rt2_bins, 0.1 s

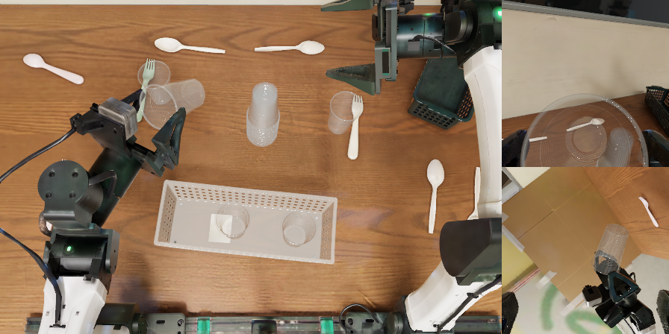R 397 -85 379, 15 93 -32, -60 -17 -78, 91. L 321 164 325, 88 -48 0, -48 -87 14, 73. Camera 25 35 904, 33 -1 -94, 0 -100 1

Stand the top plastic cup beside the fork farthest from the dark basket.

0 128 128 128 128 128 128 0 126 137 121 131 135 132 57
